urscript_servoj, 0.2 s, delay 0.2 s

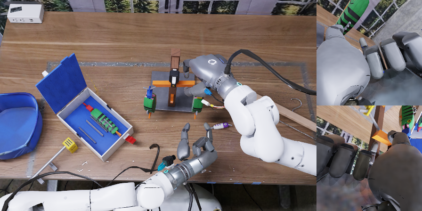R joints -11 -53 -47 -147 -35 -54 53, 508 -39 325, 13 17 -98, -99 6 -12, 28, tips -72 -142 226, -70 -178 227, -35 -148 128, -15 -150 123, 1 -156 118. L joints 21 51 88 -133 158 -15 -25, 431 -77 173, 99 0 14, 0 -100 1, 44, tips -61 143 222, -60 196 222, -27 155 120, -5 155 118, 13 161 109. Camera 53 51 1195, 40 -1 -92, -1 -100 0
servoj([-0.1962, -0.9231, -0.8229, -2.5716, -0.6161, -0.9448, 0.9191]) # right
rq_move(181) # right
set_thumb([-0.072, -0.142, 0.226]) # right
set_index([-0.070, -0.178, 0.227]) # right
set_middle([-0.035, -0.148, 0.128]) # right
set_ring([-0.015, -0.150, 0.123]) # right
set_little([0.001, -0.156, 0.118]) # right
servoj([0.3687, 0.8817, 1.5364, -2.3289, 2.7585, -0.2571, -0.4334]) # left
rq_move(137) # left
set_thumb([-0.061, 0.143, 0.222]) # left
set_index([-0.060, 0.196, 0.222]) # left
set_middle([-0.027, 0.155, 0.120]) # left
set_ring([-0.005, 0.155, 0.118]) # left
set_little([0.013, 0.161, 0.109]) # left

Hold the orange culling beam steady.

servoj([-0.2118, -0.9169, -0.8394, -2.5603, -0.6279, -0.9400, 0.8988]) # right
rq_move(175) # right
rq_move(132) # left
set_thumb([-0.061, 0.144, 0.222]) # left
